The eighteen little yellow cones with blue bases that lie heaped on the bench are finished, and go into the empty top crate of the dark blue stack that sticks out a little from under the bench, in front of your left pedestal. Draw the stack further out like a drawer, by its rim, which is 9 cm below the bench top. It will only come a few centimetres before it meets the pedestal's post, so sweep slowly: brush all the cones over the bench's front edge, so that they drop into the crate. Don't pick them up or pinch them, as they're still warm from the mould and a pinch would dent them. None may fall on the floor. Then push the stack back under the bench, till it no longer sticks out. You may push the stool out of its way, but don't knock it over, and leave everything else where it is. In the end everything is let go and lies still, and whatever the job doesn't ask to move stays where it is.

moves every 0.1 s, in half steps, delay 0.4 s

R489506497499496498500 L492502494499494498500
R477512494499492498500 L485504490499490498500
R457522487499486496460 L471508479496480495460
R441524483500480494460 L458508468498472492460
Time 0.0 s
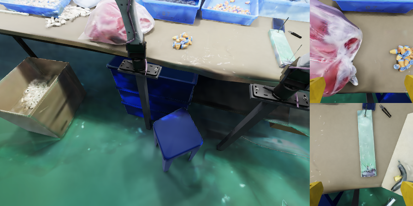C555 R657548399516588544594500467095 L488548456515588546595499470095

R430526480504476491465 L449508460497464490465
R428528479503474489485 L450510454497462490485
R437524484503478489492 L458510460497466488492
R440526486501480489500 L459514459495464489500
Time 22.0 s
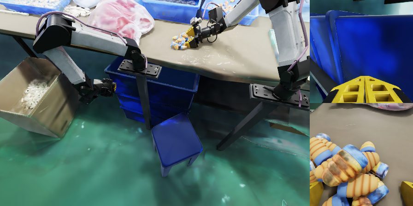C555 R540624451409539513514500599094 L433665398524567571522425563000

R465496435496494501500
R467494428496494499500
R464492423498492499500
R463492421496492501500
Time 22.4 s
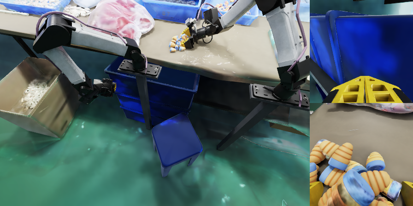C555 R535624449409539515516500599094 L433665398524567571522425563000

R463494421497490503500
R464494423497492503500
R464494425497492503500
R466494422497492503500
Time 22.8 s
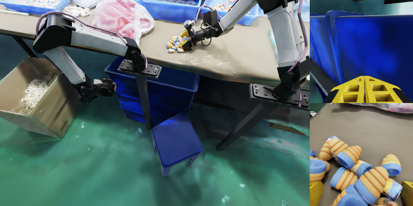C555 R532624442410541517518500598094 L433665398524567571522425563000

R465494421497490503500
R465494421496490501500
R468494422496490501500
R466494418496490501500
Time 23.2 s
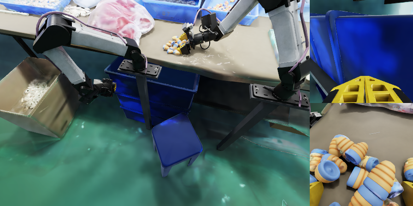C555 R529624435410540518519500598094 L433665398524567571522425563000

R466494418497488503500
R466494418497488503500
R466494418497488503500
R466494418496488501500
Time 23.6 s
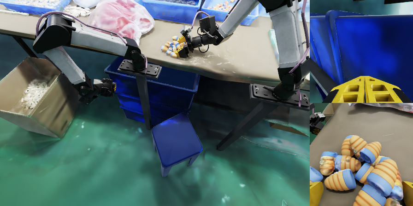C555 R526624428411541519521500598094 L433665398524567571522425563000

R468494417496488501500
R468494417496488501500
R471494419498488501500
R471494419498488501500
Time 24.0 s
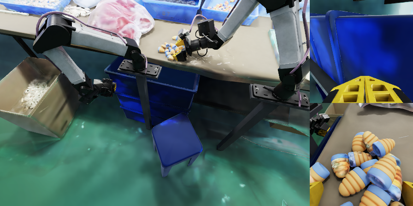C555 R522624421411540519521500598094 L433665398524567571522425563000

R471494421496488501500
R471494419497488503500
R473492418495486504500
R472492416492486502500
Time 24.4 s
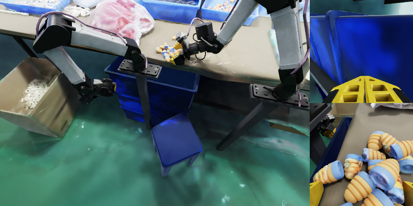C555 R518624414411541520521499598094 L433665398524567571522425563000

R474492416490486503500
R474492416490488503500
R476492415492488502500
R478492415492488502500
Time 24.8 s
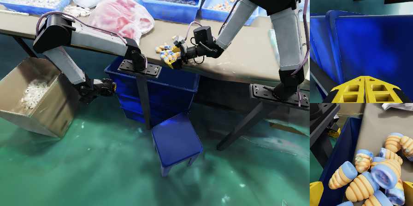C555 R515624407411540520521497598094 L433665398524567571522425563000

R479492419492488502500
R482488422490490503500
R483486426490490503500
R489470432490490503500
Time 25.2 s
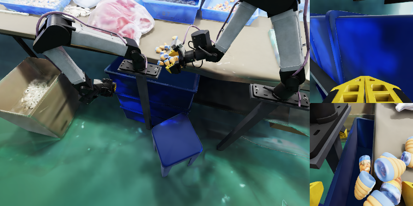C555 R512624399411540520520497598094 L433665398524567571522425563000

R493456440492490502500
R502438462495490504500
R505420482498492507500
R513404515501492512500
